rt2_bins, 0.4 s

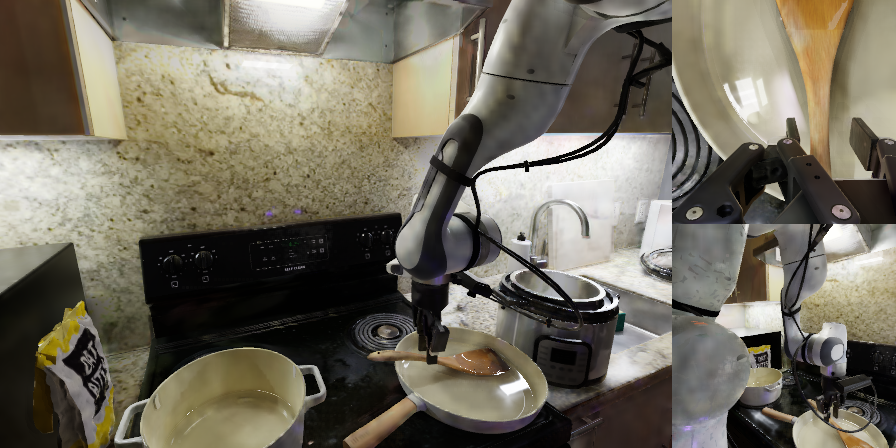R 459 -23 56, -2 0 -100, -94 34 2, 44. Camera -10 425 490, 87 -44 -23, -45 -89 -2

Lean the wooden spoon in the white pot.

0 128 128 119 128 128 128 130
